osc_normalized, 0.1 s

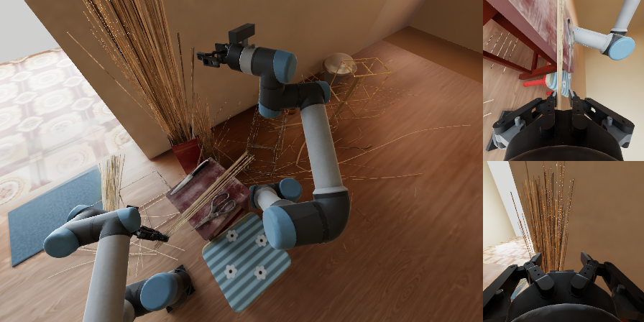R 434 -226 747, 94 32 -14, 31 -95 -10, 85. L 127 231 334, -68 -61 -40, -43 -10 90, 24. Camera -143 65 1075, 42 -31 -85, -60 -80 0

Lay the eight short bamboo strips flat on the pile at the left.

[0.000, 0.000, 0.000, 0.000, 0.000, 0.000, -1.00, 0.000, 0.002, 0.068, -0.029, -0.004, 0.001, 1.00]
